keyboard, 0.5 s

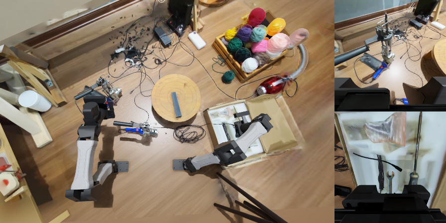R 544 943 83, -4 100 2, 97 4 23, 19. L -289 849 220, -2 67 74, 100 -1 4, 73. Camera 1079, 7 97 25, 100 -8 0

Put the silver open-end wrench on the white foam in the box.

R> d1 f25 w1 x19
